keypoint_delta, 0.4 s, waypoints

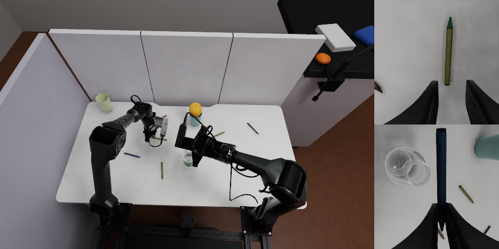R 50 792 368, -2 91 41, 23 -39 89, 7. L -169 938 511, 8 100 0, -12 1 -99, 26. Camera 1005, 1 86 52, 100 -1 0

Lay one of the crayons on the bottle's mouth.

R494504500498493519488495507 L509515503500499501503500492
